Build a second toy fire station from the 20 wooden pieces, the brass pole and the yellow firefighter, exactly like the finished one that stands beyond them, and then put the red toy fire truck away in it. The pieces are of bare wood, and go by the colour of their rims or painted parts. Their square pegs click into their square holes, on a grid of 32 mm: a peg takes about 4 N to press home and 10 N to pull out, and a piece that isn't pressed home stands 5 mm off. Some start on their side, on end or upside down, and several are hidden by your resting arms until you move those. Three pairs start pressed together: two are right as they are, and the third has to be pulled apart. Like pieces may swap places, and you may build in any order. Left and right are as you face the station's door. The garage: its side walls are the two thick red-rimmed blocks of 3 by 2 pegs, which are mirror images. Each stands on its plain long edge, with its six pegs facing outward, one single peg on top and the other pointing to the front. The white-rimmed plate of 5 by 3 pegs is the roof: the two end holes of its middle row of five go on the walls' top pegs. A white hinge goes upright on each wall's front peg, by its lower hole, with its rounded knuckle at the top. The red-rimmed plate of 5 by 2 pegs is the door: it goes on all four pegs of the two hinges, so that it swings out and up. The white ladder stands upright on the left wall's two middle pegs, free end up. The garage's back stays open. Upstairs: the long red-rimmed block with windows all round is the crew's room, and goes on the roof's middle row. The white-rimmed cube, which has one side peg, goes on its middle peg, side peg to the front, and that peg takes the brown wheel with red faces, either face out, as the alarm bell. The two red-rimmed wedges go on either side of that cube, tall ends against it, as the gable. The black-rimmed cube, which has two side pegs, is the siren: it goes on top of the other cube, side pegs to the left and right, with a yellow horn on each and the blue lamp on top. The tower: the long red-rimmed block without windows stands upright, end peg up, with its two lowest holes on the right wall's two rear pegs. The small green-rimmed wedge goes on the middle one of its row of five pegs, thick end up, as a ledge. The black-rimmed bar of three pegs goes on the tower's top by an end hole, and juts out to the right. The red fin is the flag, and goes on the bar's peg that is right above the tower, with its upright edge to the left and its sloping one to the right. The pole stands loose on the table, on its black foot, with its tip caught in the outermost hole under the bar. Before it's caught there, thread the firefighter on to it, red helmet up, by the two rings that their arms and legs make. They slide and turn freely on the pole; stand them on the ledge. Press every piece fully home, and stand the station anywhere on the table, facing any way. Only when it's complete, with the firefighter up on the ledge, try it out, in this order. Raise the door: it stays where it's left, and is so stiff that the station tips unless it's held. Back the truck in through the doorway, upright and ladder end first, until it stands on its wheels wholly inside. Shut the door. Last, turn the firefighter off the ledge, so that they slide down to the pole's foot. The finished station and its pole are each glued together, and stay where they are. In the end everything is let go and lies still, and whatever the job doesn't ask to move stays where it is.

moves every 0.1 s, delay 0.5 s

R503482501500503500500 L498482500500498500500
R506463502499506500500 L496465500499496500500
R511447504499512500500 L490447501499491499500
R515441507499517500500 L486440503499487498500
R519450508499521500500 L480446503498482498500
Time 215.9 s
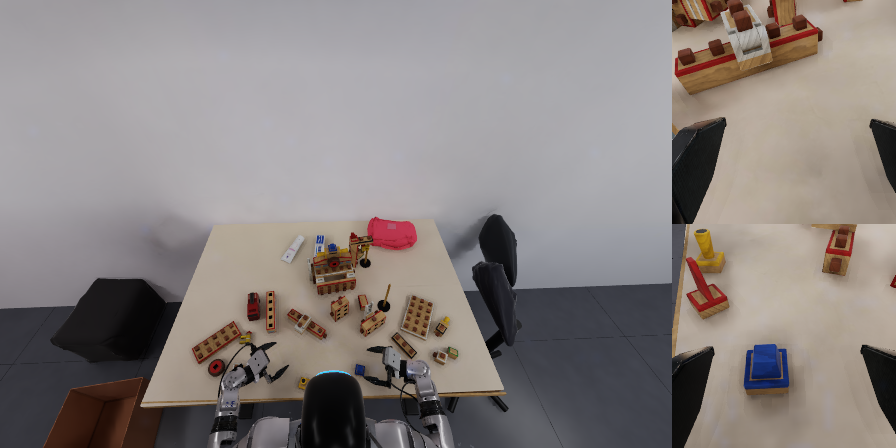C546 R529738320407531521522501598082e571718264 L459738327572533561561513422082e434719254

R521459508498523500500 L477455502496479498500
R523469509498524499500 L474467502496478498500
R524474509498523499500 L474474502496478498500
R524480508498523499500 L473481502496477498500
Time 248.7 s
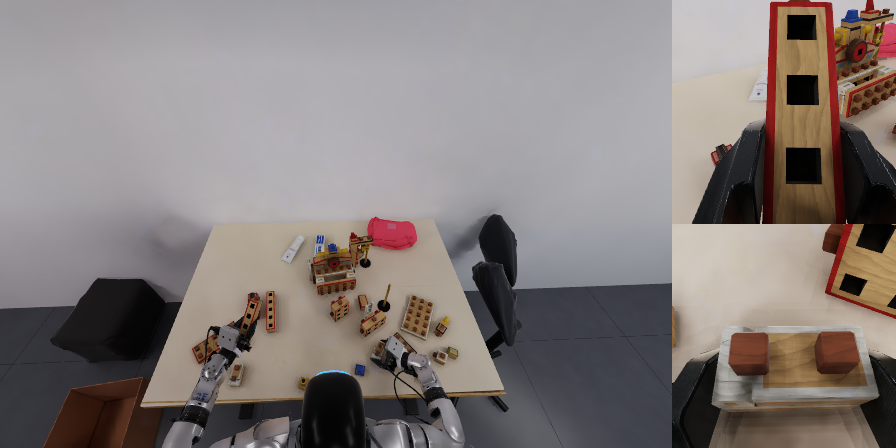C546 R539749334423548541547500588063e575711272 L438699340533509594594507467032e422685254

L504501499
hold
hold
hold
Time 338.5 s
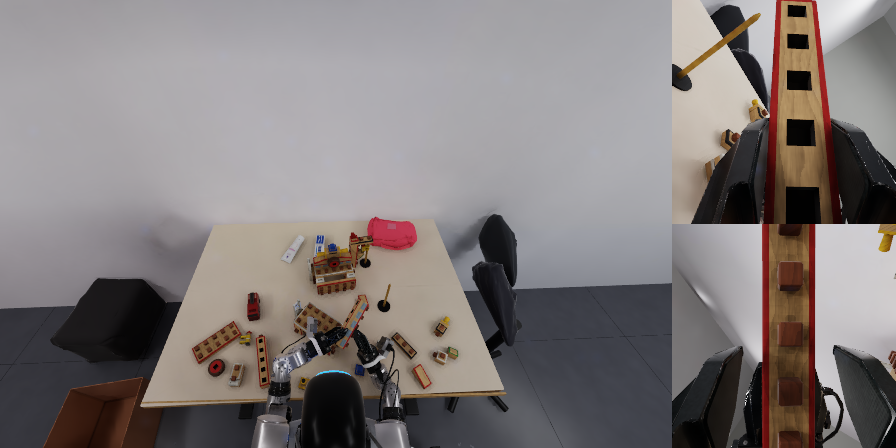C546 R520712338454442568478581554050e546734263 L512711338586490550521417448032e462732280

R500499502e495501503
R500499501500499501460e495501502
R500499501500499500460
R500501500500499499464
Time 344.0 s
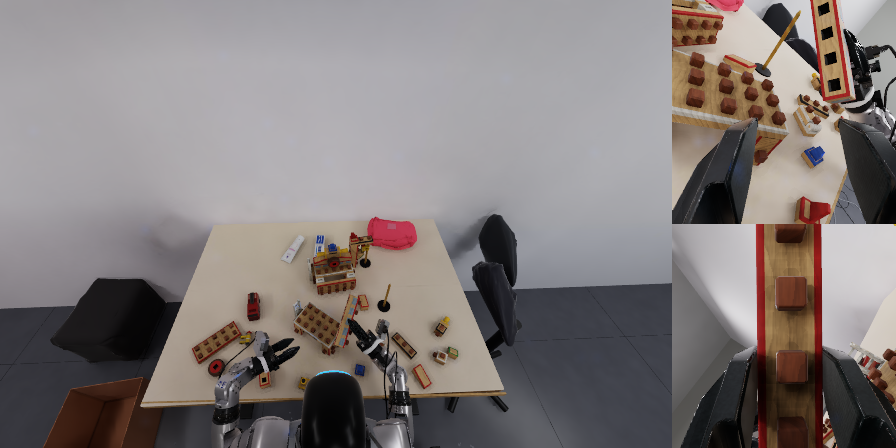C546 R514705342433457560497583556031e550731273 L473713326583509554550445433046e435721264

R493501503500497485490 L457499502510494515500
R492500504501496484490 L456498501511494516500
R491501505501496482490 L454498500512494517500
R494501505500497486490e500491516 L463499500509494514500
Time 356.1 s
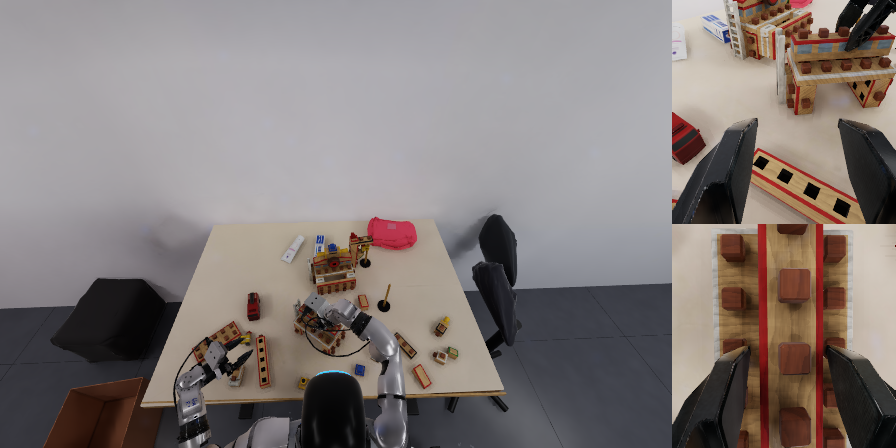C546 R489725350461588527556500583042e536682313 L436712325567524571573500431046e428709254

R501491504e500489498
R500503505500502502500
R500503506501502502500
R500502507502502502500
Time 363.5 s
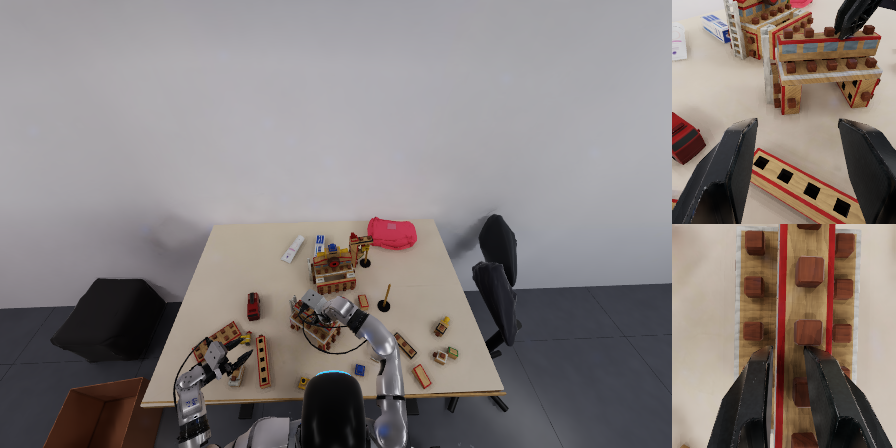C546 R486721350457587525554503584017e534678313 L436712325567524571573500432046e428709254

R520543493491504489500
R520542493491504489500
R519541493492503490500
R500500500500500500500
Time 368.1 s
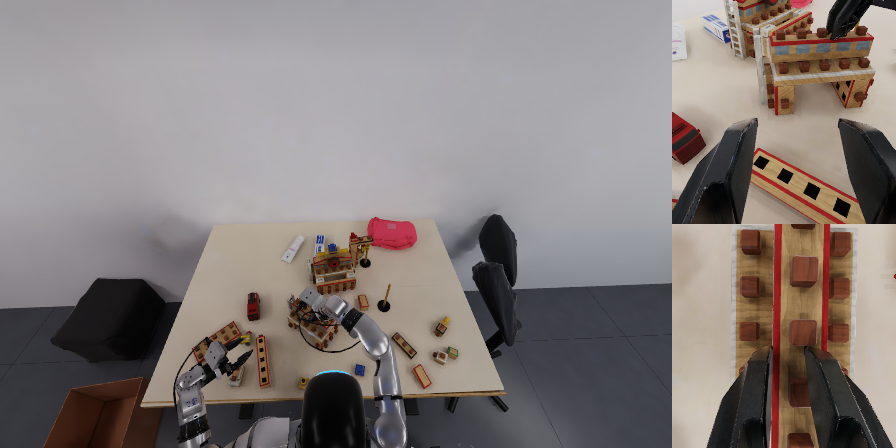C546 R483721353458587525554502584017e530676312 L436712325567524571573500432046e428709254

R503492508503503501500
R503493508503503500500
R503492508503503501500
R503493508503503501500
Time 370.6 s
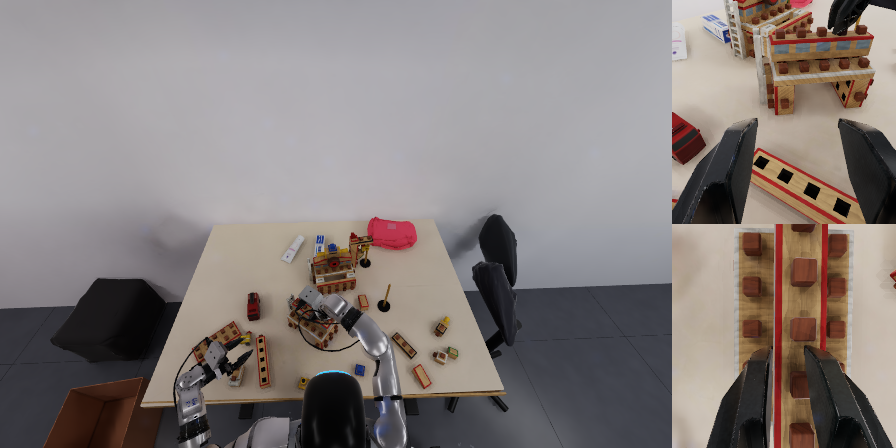C546 R484719352458588525555502584017e529675312 L436712325567524571573500432046e428709254

R500500515504503501500
R505505509502503499500
R507510506500503498500
R510514503499503496500
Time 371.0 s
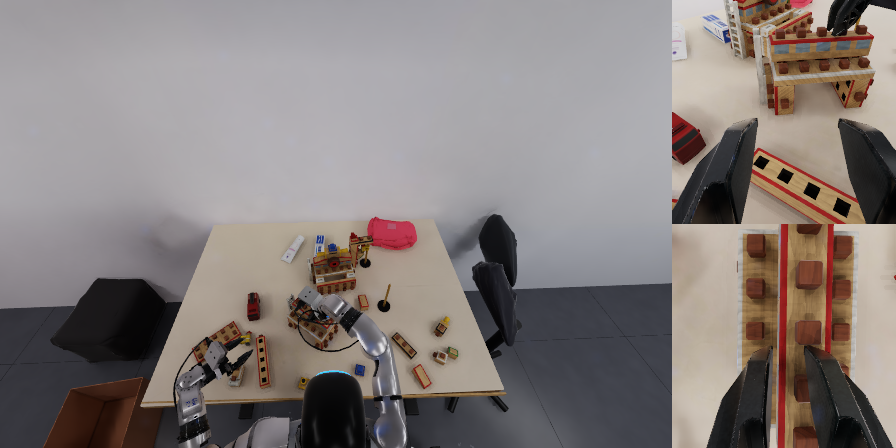C546 R483720352458588524554503584017e528675312 L436712325567524571573500432046e428709254

R512518502498504495500
R512522500497504495500
R514526499496504494500
R516530497494504493500
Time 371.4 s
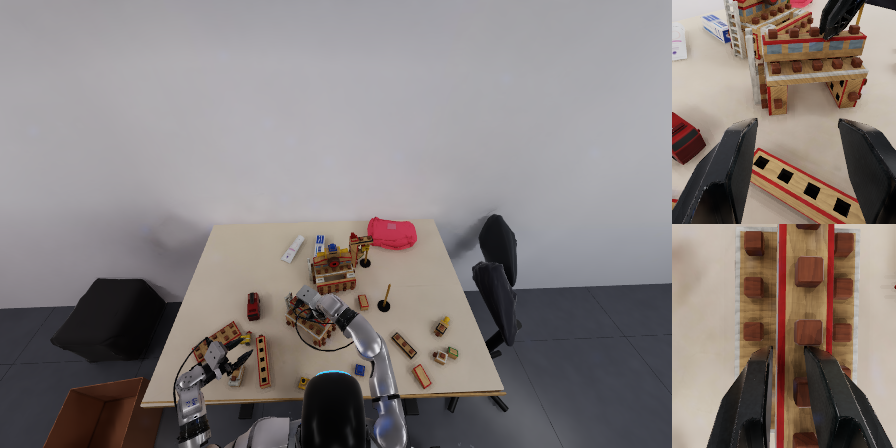C546 R481721354457587525554503584017e525676312 L436712325567524571573500432046e428709254

R517535496493504492500
R518539494492504490500
R519544493492504489500
R519543493492504489500
R519543493493504490500
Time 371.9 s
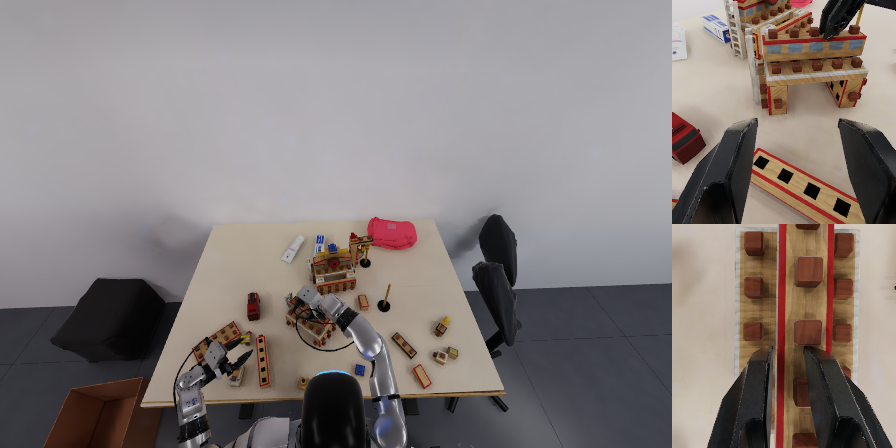C546 R481721354457587525554503584017e525676312 L436712325567524571573500432046e428709254

R513525501498504495500
R505507507503504500500
R504493508503504501500
R503480508503504501500
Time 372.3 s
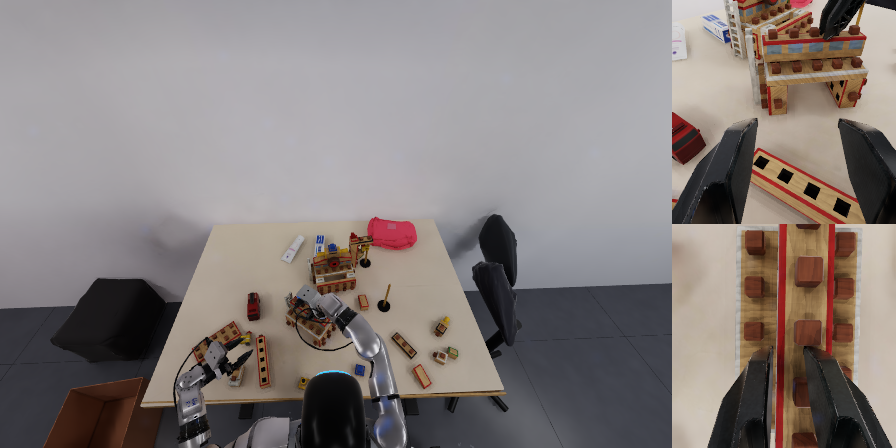C546 R481721354457587523554504584017e525676312 L436712325567524571573500432046e428709254

R505484507502504500500
R505488507502504501500
R503492508503503501500
R503492507503503501500
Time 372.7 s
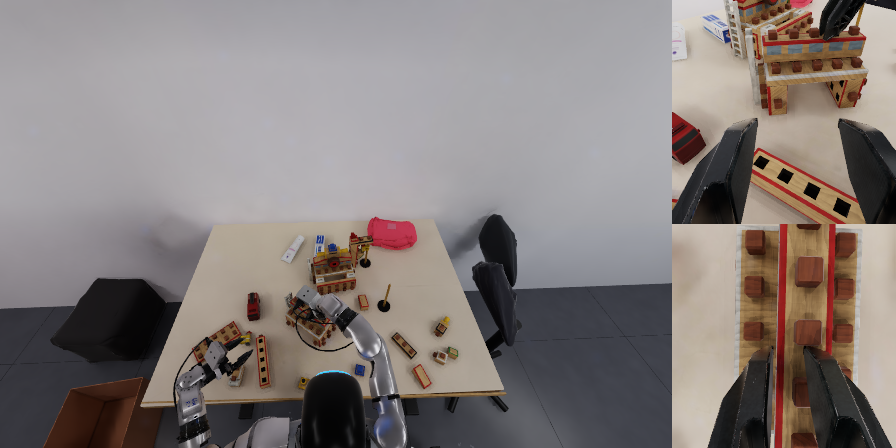C546 R481721354457587525553502585016e525676312 L436712325567524571573500432046e428709254

R504493508502503501500
R503493507502503501500
R504493508502503501500
R503493508503503500500
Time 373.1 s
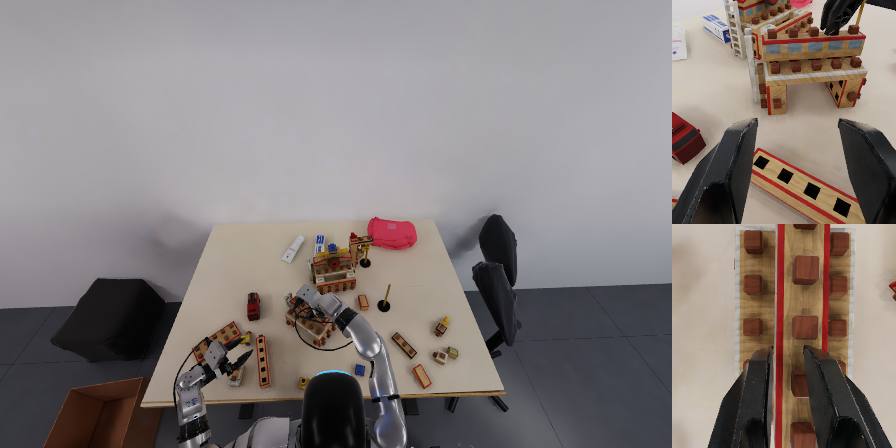C546 R482719354458587525554502584016e525675311 L436712325567524571573500432046e428709254

R503493508503503500500
R504493508503503500500
R504493508503503500500
R504493508503503500500
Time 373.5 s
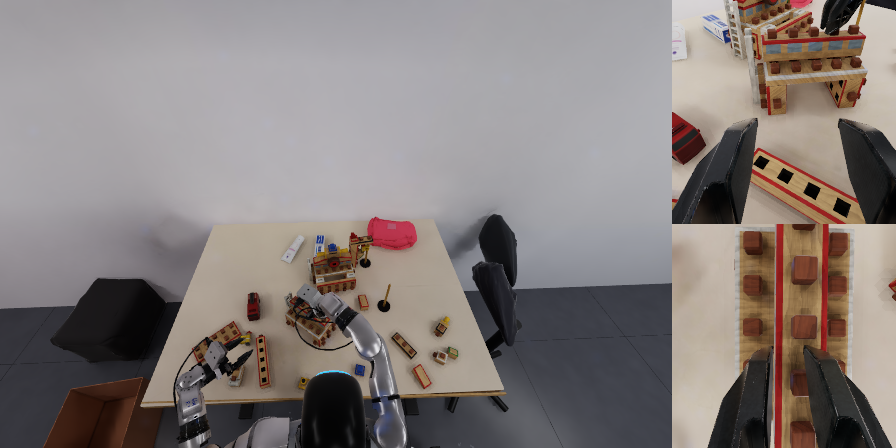C546 R482719354458587525555502584016e525675311 L436712325567524571573500432046e428709254

R504493508503503500500
R500497513503503500500
R496501517504503500500
R497504516504502500500
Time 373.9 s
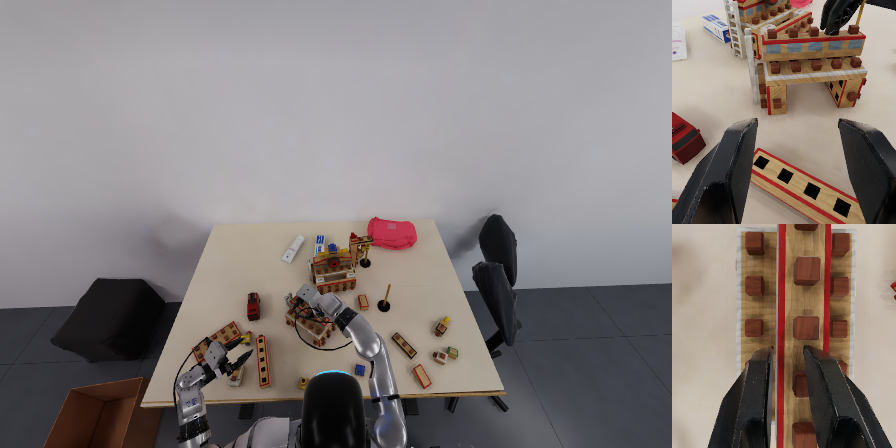C546 R481719354458587524554503584016e524675311 L436712325567524571573500432046e428709254

R502502514504502501500
R507505508502502499500
R508510504500502497500
R510514501498503496500
R511519500497503495500
R511523498496503494500
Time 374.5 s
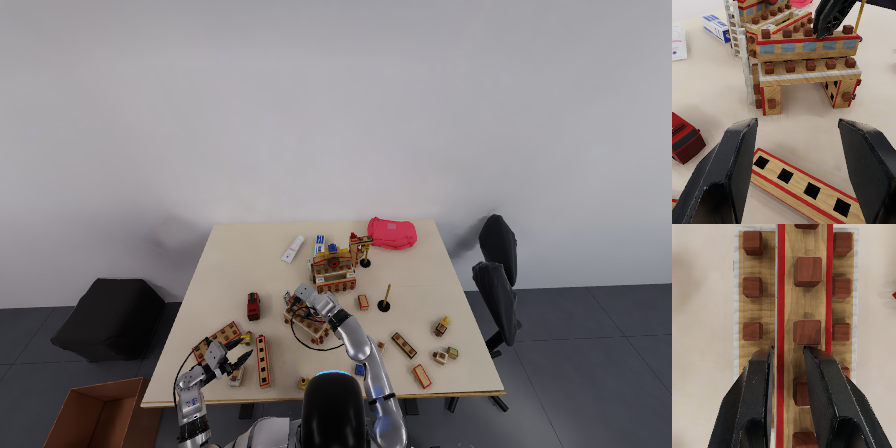C546 R479721356458587525555503584016e519676310 L436712325567524571573500432046e428709254

R514527497495503493500
R515531495495503492500
R516535494494504492500
R517540493493504491500
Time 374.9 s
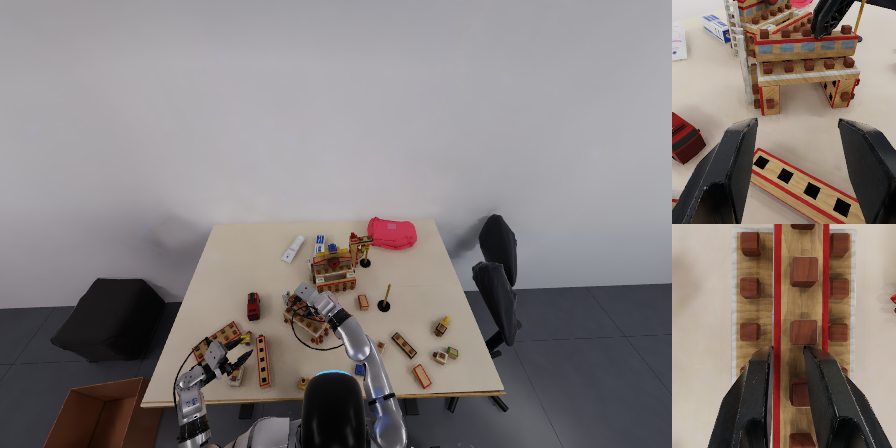C546 R479721357457587525555503584016e519677310 L436712325567524571573500432046e428709254

R519545492491505490500
R519544491491505490500
R520544493492505490500
R512526499497504496500
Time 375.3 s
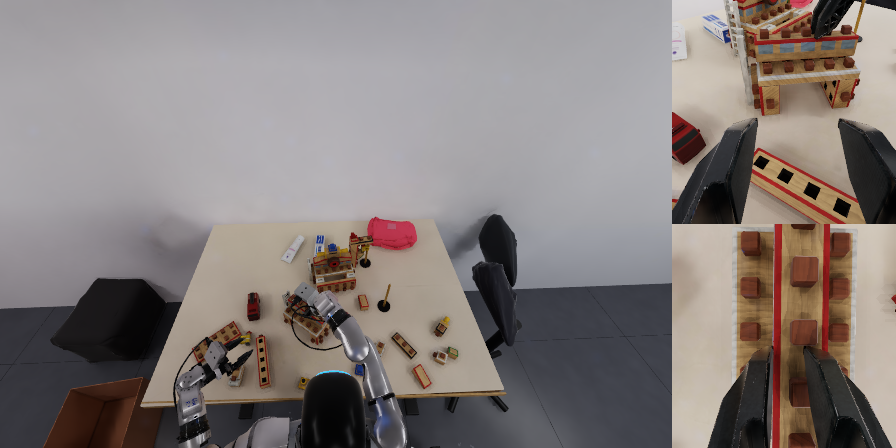C546 R479721357457587525554503584016e518677310 L436712325567524571573500432046e428709254

R505507506503503500500
R502494505503502501500
R503481506503503501500
R504485505
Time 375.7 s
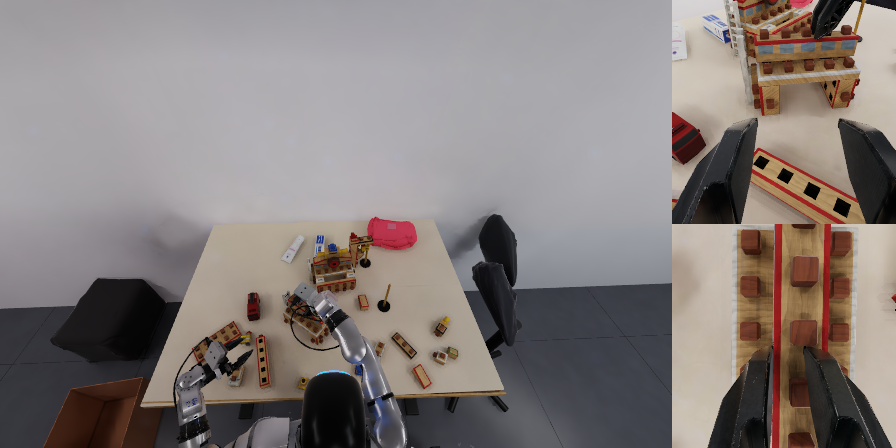C546 R479721357458587524554503584016e517677309 L436712325567524571573500432046e428709254

R504488506502502500500
R505495505
R506496507503502499500
R505496507503502499500
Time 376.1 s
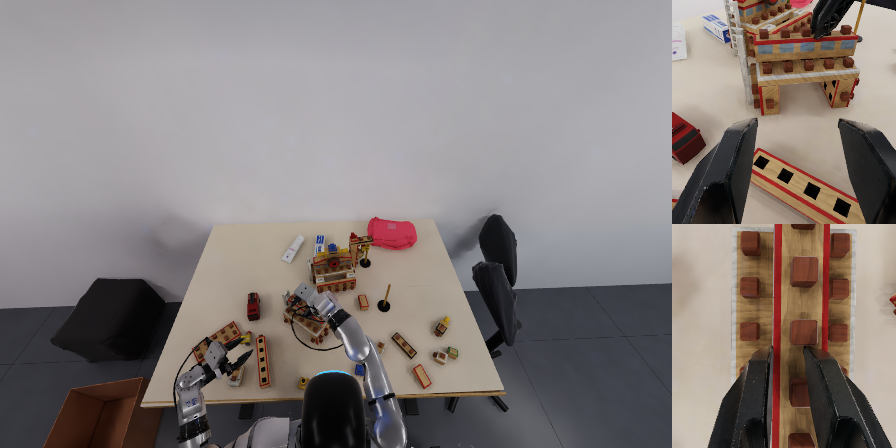C546 R479720357457587526554502584017e518676310 L436712325567524571573500432046e428709254

R504496506502502500500
R504496505
R505496506502502500500
R505496506502502500500
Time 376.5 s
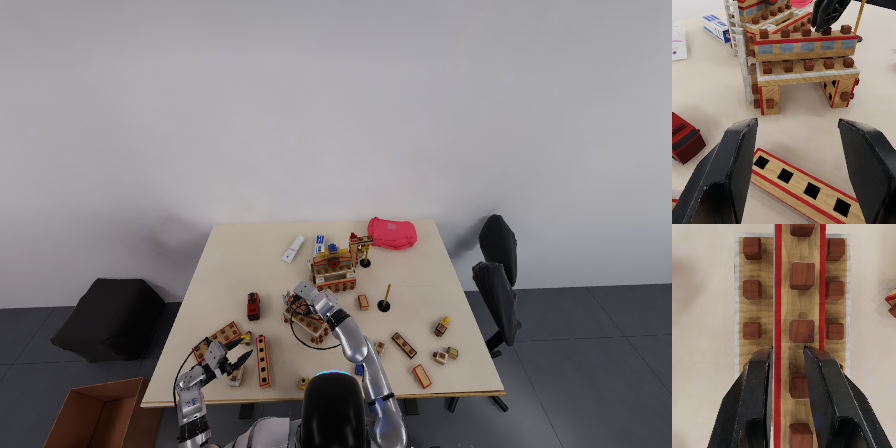C546 R479718357458587525555502584017e517675309 L436712325567524571573500432046e428709254

R504496506502503500500
R504496506502503500500
R504496506502502500500
R504496505
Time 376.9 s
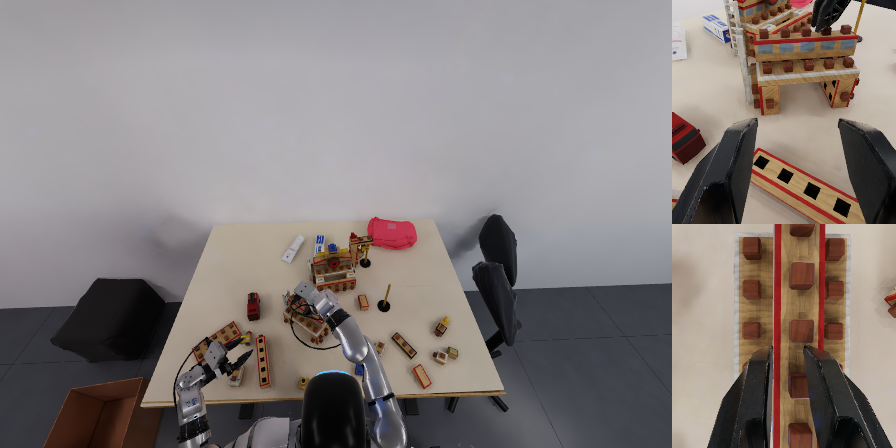C546 R479718357458587525554502584017e517675309 L436712325567524571573500432046e428709254

R504496505
R504496506503502499500
R505496506503502499500
R505496506502503500500
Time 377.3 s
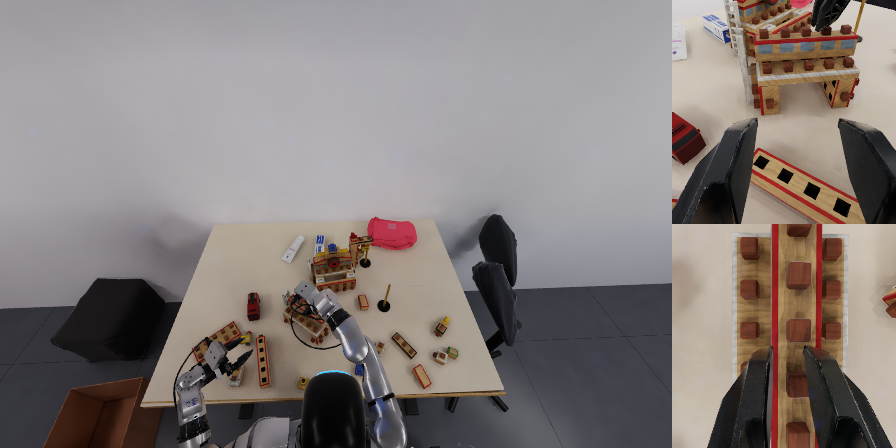C546 R479718357458587526555502584017e517675309 L436712325567524571573500432046e428709254

R504496505
R504496505
R503497505
R503497504
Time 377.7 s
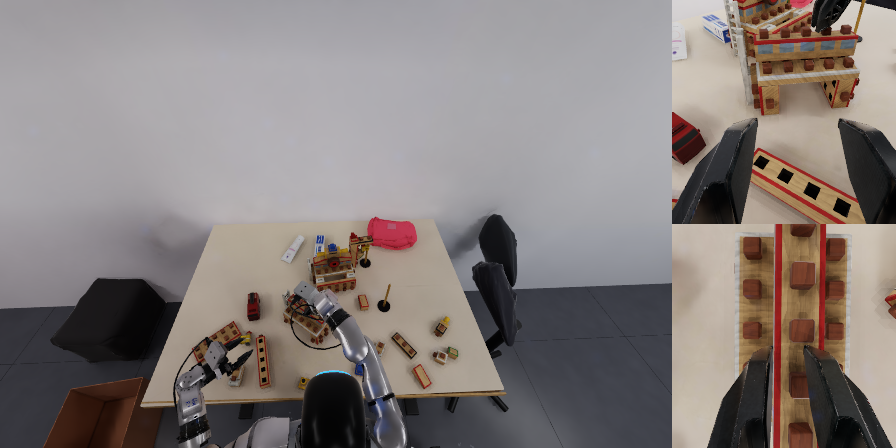C546 R479718357457587525554502584017e517675309 L436712325567524571573500432046e428709254

R503497505
R504496505
R504496506
R504496505
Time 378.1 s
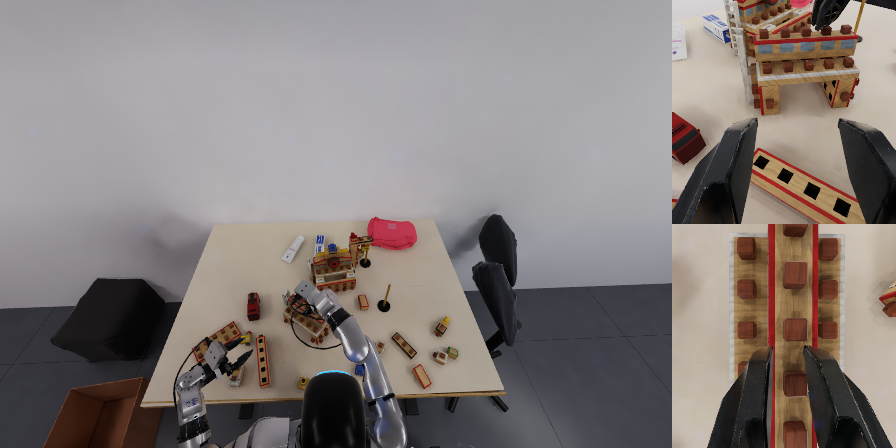C546 R480718357458587526555501583017e518675309 L436712325567524571573500432046e428709254

R505496506503502499500
R504496506503501499500
R504496506
R504496505
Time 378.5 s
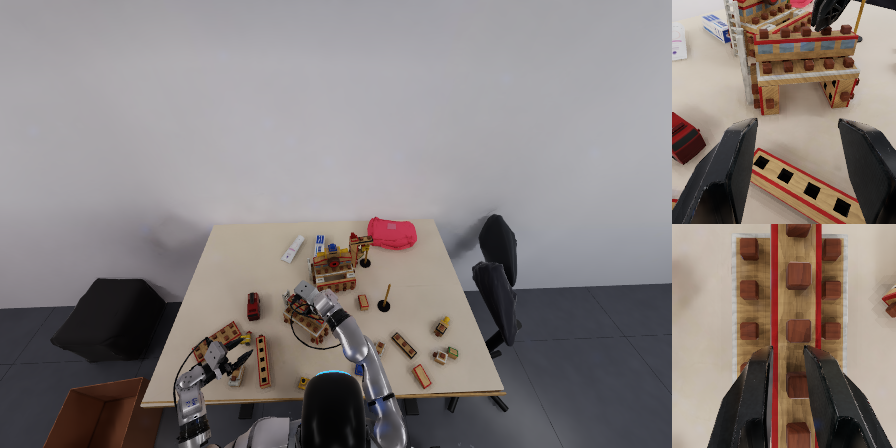C546 R479718357458587526555502583017e517675309 L436712325567524571573500432046e428709254

R504496506
R504496505
R504496506502503500500
R504496505
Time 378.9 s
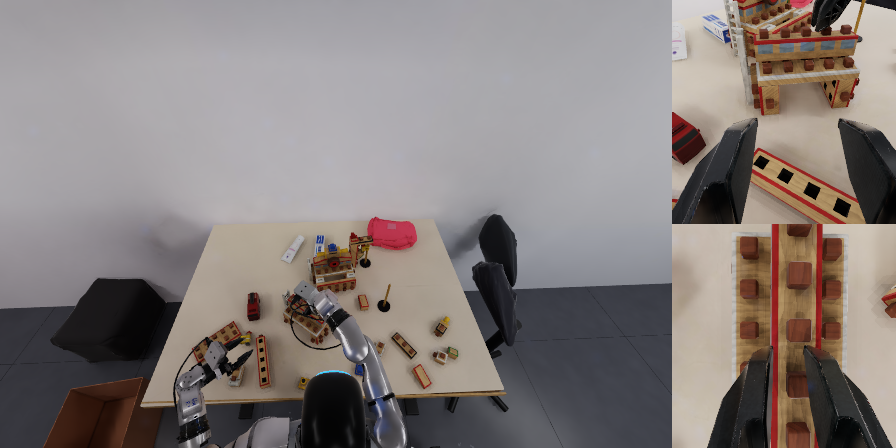C546 R479718357458587526555501584017e517675309 L436712325567524571573500432046e428709254

R504496505
R503496504
R504496505
R504496505
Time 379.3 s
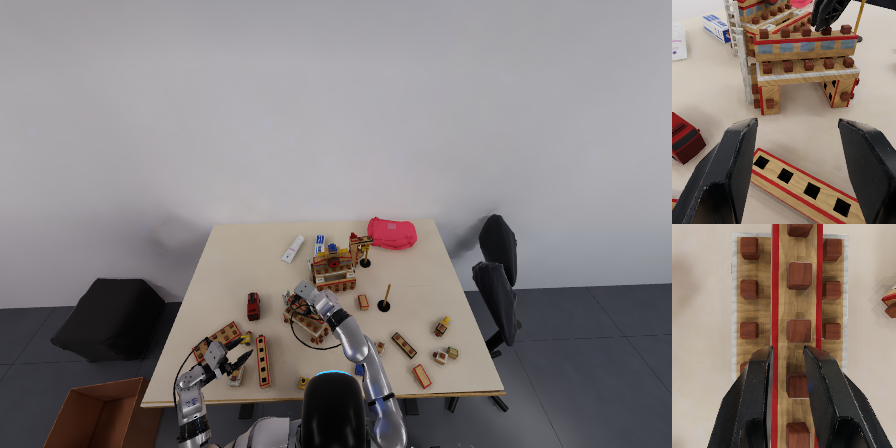C546 R479718357458587526554501584017e517675309 L436712325567524571573500432046e428709254

R504496505
R500501509
R496505510502502502500
R501503513504503501500
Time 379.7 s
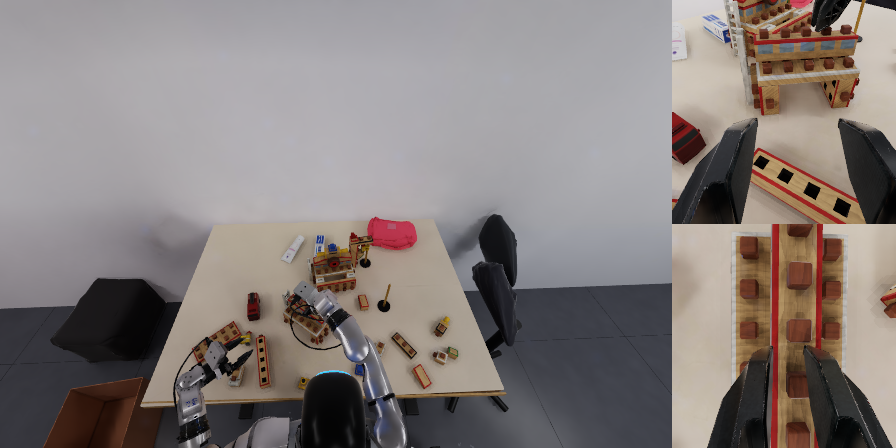C546 R479718357459587527555500584017e517675309 L436712325567524571573500432046e428709254

R500500500500500500500
R500500500500500500500
R502498499
R505499506501504500500
R504499504501502500500e500500500
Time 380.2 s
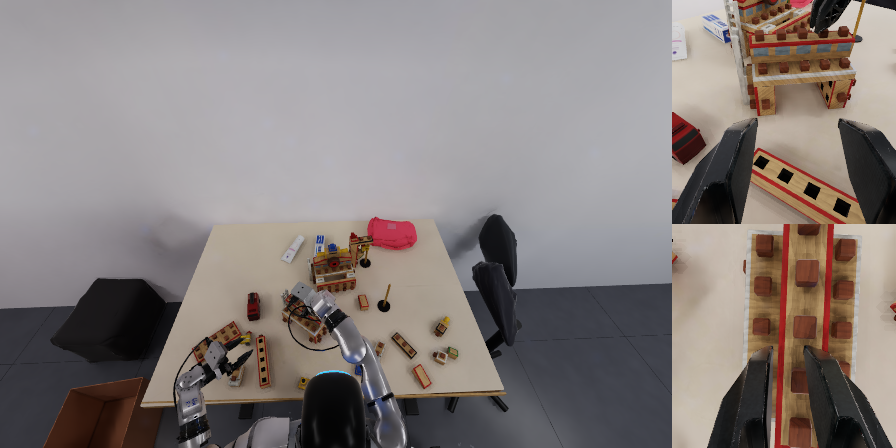C546 R477718356457587525552502585017e516675309 L436712325567524571573500432046e428709254

R501500501500500500500e501500500
R500500500e500500500
R501499502e500500500
R503498503
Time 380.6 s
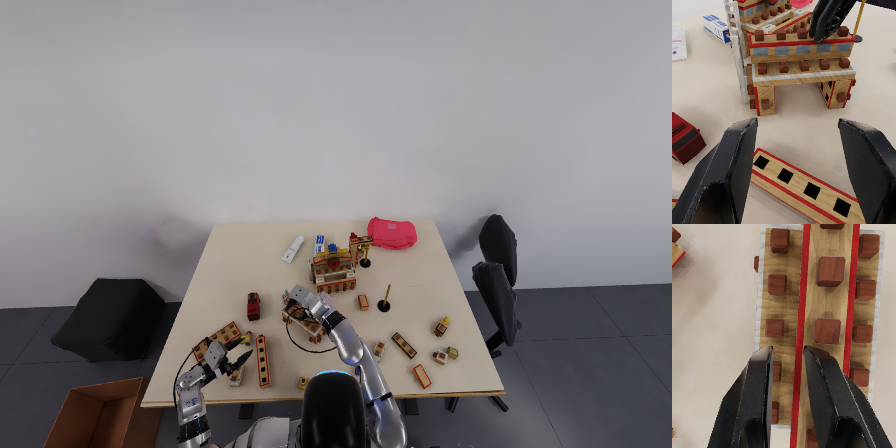C546 R475720354457587522551504586017e514677308 L436712325567524571573500432046e428709254

R504498504
R504498505
R504498505
R505497505
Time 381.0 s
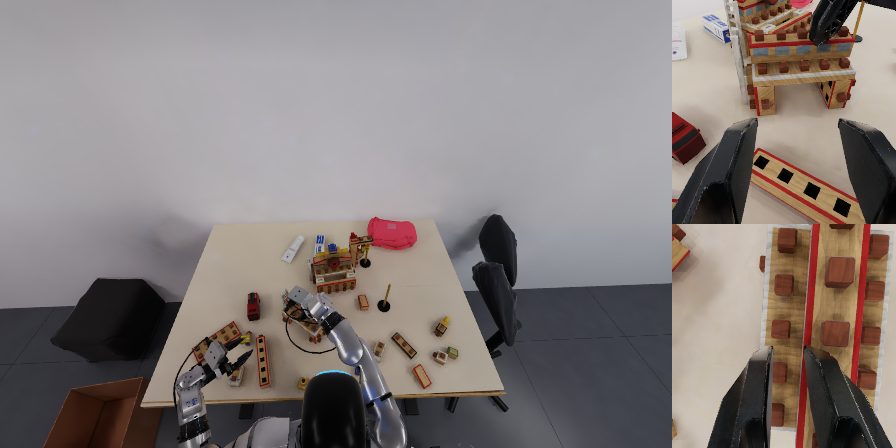C546 R474721353456588520549504587017e514677308 L436712325567524571573500432046e428709254

R504497505
R504498505
R503498505
R504498505
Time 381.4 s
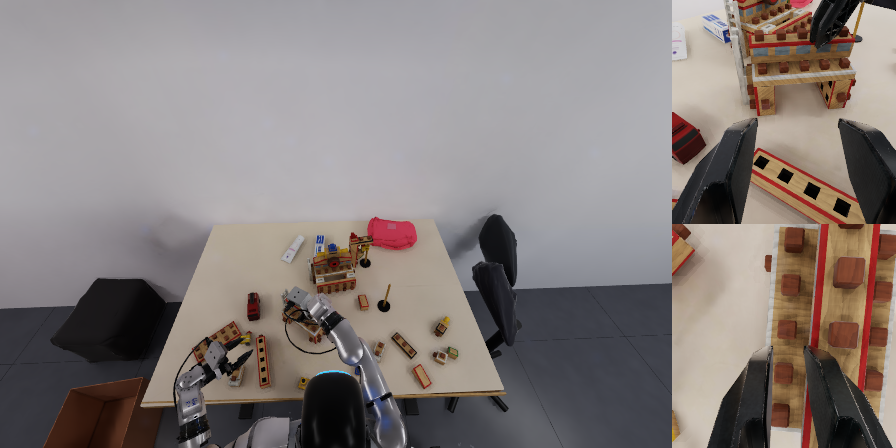C546 R474721352456588520549505587017e514677308 L436712325567524571573500432046e428709254

R504498506
R504498505
R505497506
R503498505
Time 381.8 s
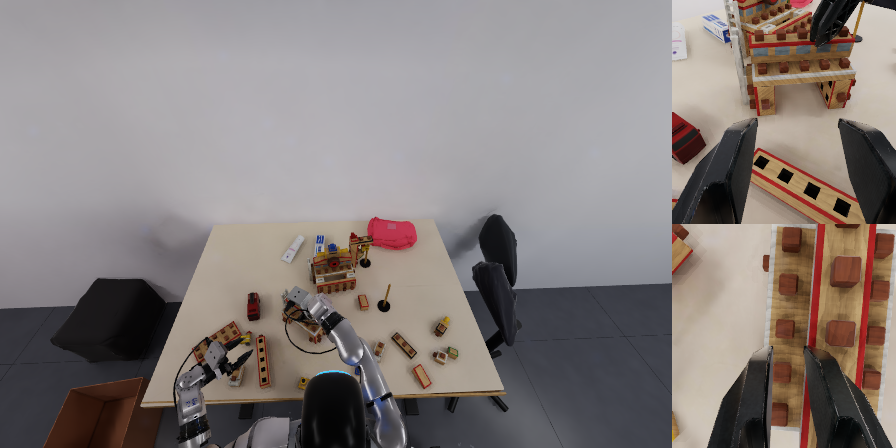C546 R474721352456588520549505587017e514677308 L436712325567524571573500432046e428709254

R503498505
R504498506
R504497505
R504497505
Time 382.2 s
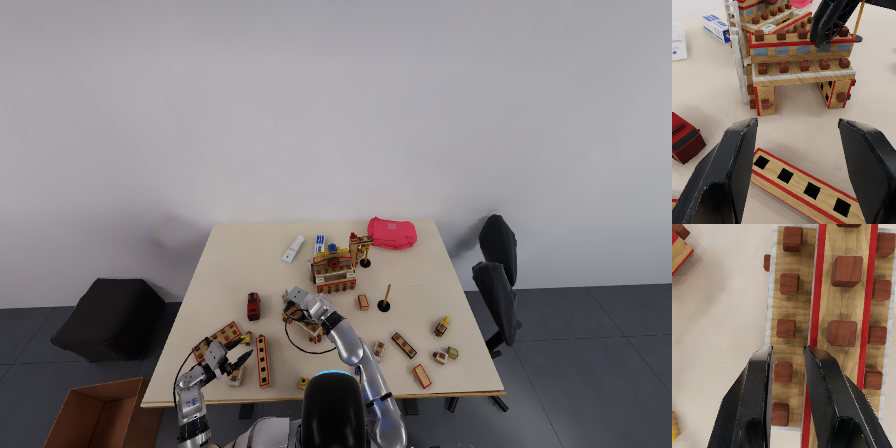C546 R474721352456588520549505587017e514677308 L436712325567524571573500432046e428709254

R504498505
R504497506
R504497506
R504497506
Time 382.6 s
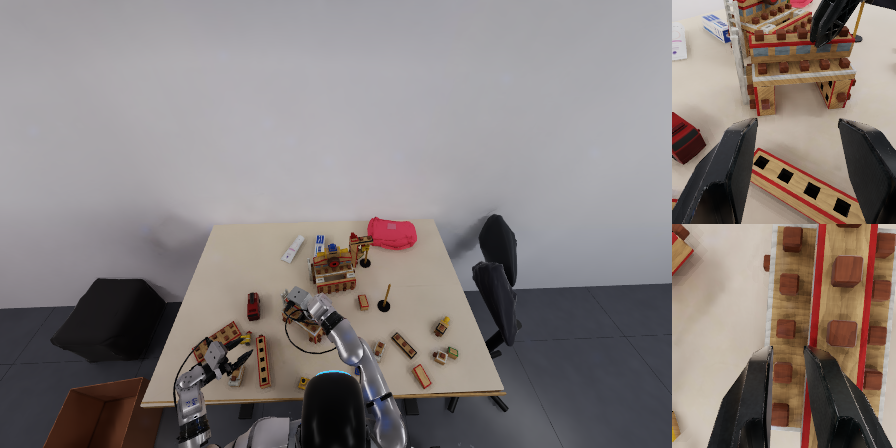C546 R474721352456588520550505587017e514677308 L436712325567524571573500432046e428709254

R504498506
R504498506
R503485497500500501500 L502497502503501504500
R503473488498500502500 L503494503507501507500
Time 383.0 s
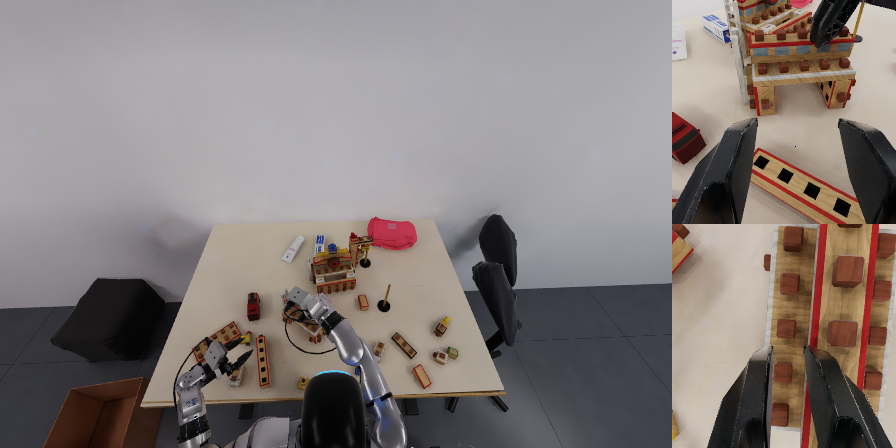C546 R474721352456588520549505587017e515677308 L436712325567524571573500432046e428709254

R500470482497499503500 L504493503508501508500
R495478472492498507500 L507493505511501510511
R494482466488497510500 L509495507514501512511
R493486471489497510500 L509496506512501510506
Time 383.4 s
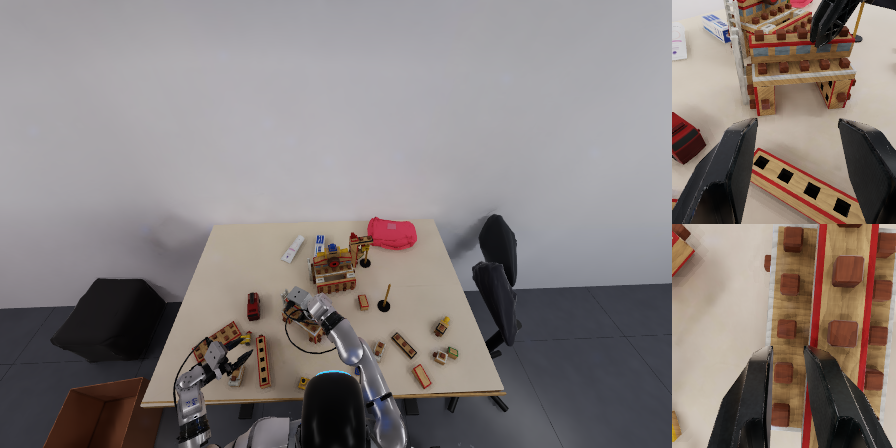C546 R474721352456588520550506587017e514677308 L436712325567524571573500432046e428709254

R491490471489496512500 L511500507512501511508
R491492471488497515500 L514502509514501513508
R492490470487497519500 L517504510516502516512
R491487472489497521500 L518505510517502517508
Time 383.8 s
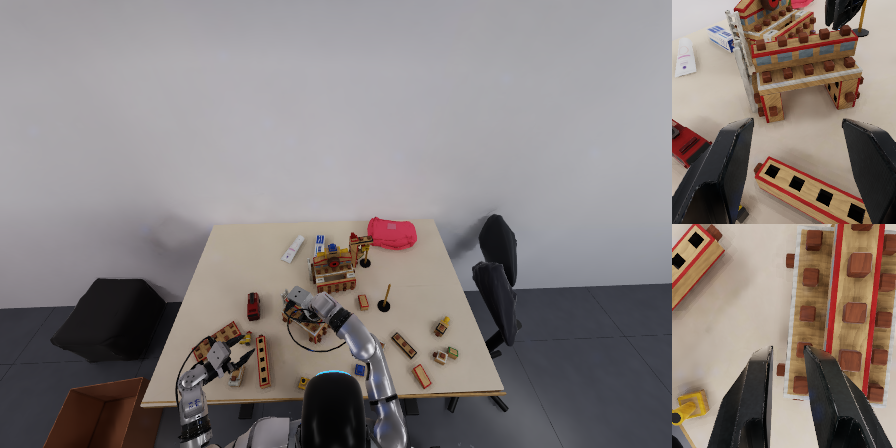C546 R475713346452587514548512587017e522672310 L438710326565524572571514431053e428710254

R493484479491499523500 L518507510517502517512
R495483484493501524500 L518507511517502516509
R501479491496503526500 L519509510517502516508
R508477498499506526500 L520509510517502516500
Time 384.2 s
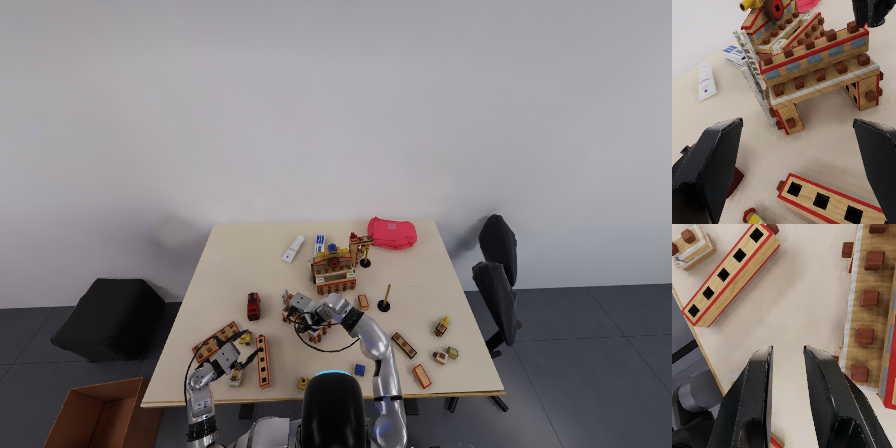C546 R474712336441581499542531585017e530675312 L441709329562521576568535435065e430713254

R518476506503509524500 L520510510517502517500
R523477510505511523500 L520510510517503517500
R530479513508513519500 L519511509516503516500
R534482515510515516500e528526477 L519512509515503515500
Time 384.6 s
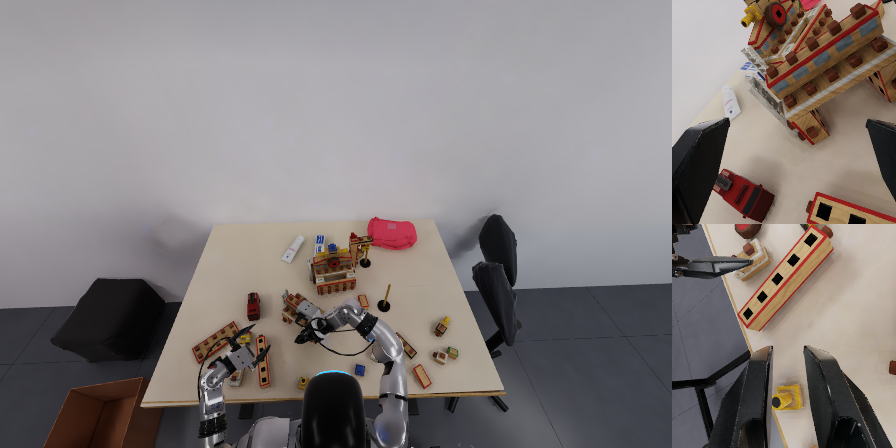C546 R473711328424564489532552579017e541686313 L446711333559518579558559444079e433718256

R527485513509512511500e517520482 L515509506511502511500
R530487513510512508500 L515509506510502510500
R536490514511513505500 L515509507510502509500
R539492514510514505500 L516509507511502509500
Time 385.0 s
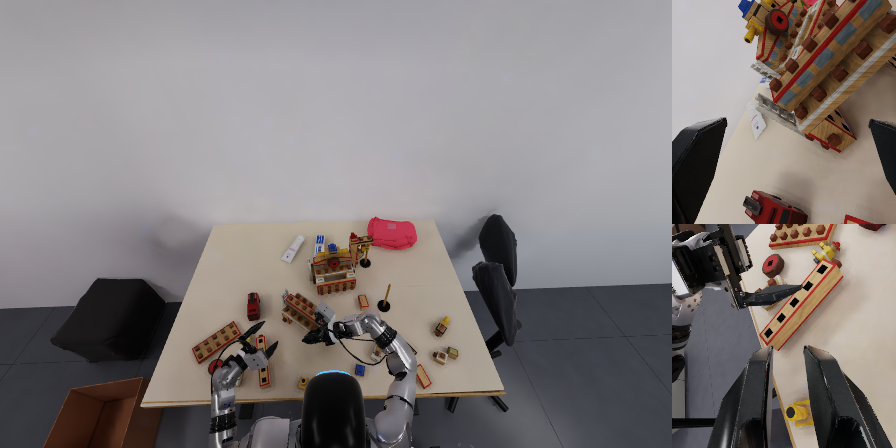C546 R481708328409542497526560576017e552699308 L452715336556513582543580458081e437722257

R539491512511514504500 L516510507511502510500
R541493511512514502500 L516510508511503511500
R542494510512514500500e515507474 L517510509511503510500
R542493509513514498500e513506474 L518512510511503510500
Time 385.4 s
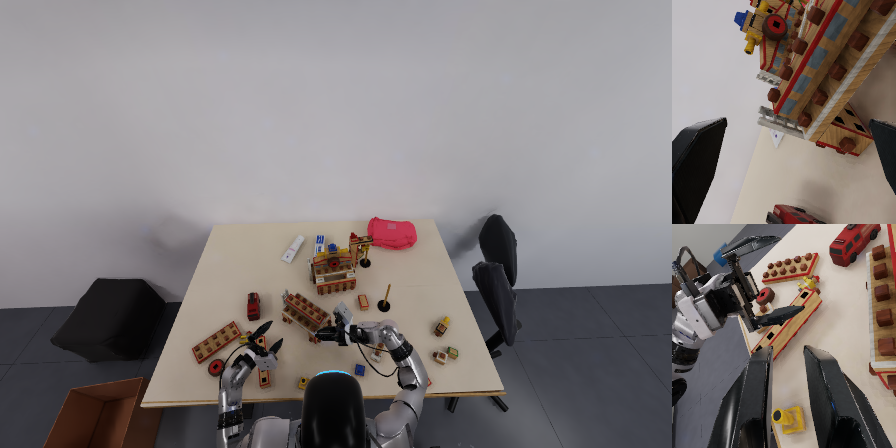C546 R491706331406531513529558576017e560706301 L456718339555510583530590469081e439725259

R544494508513514496500 L519513511511503510500
R542497506512513495500 L518512511510503509500
R543496506513513493500 L517512511508502508500
R544498504513513491500 L517510512507502507500
